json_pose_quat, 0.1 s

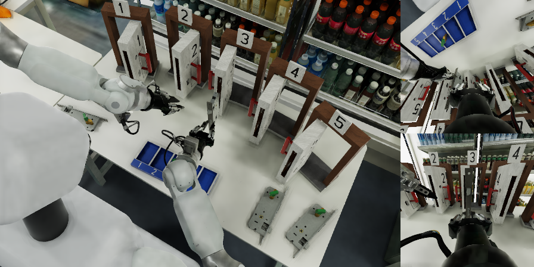R 585 -43 124, 93 13 -34, 14 -99 1, 20. L 549 64 205, 64 -25 -73, 43 90 7, 30. Camera -13 -343 1179, 44 25 -86, 50 -87 0
{"right": {"position": [0.585, -0.043, 0.124], "rotation": [0.039, -0.815, -0.059, -0.575], "gripper": 0.020}, "left": {"position": [0.549, 0.064, 0.205], "rotation": [0.366, 0.221, 0.903, -0.049], "gripper": 0.030}}

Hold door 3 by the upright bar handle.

{"right": {"position": [0.587, -0.040, 0.123], "rotation": [0.041, -0.815, -0.059, -0.574], "gripper": 0.000}, "left": {"position": [0.571, 0.070, 0.212], "rotation": [0.388, 0.196, 0.899, -0.047]}}
